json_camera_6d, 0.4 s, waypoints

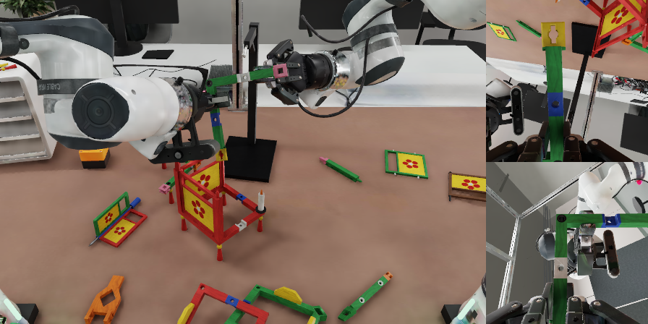R 37 -168 812, -76 17 -63, 14 98 11, 16. L -62 -119 836, 33 -14 93, -93 10 35, 16. Camera 817, 1 -81 -59
{"right": {"position": [0.037, -0.168, 0.812], "rotation": [-0.641, 0.005, 0.767, 0.136, 0.985, 0.107], "gripper": 0.016}, "left": {"position": [-0.062, -0.119, 0.836], "rotation": [0.139, 0.985, 0.099, -0.932, 0.096, 0.349], "gripper": 0.016}}

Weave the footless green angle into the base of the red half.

{"right": {"position": [0.038, -0.167, 0.812], "rotation": [-0.646, 0.008, 0.764, 0.140, 0.984, 0.108], "gripper": 0.000}, "left": {"position": [-0.062, -0.119, 0.837], "rotation": [0.137, 0.986, 0.100, -0.933, 0.094, 0.348], "gripper": 0.030}}
